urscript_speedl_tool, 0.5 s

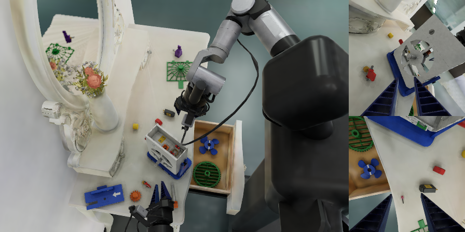R 47 1030 584, -19 98 -1, -95 -18 26, 57. L -56 1034 293, -10 14 99, 67 -73 17, 31. Camera 1124, 0 87 49, 100 0 0

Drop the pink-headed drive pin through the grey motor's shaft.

speedl(in_tool([-0.070, -0.007, 0.006, 0.26, -0.49, -0.03]), a=5) # right
rq_move(115) # right
speedl(in_tool([0.000, 0.000, 0.000, 0.00, 0.00, 0.00]), a=5) # left
rq_move(177) # left
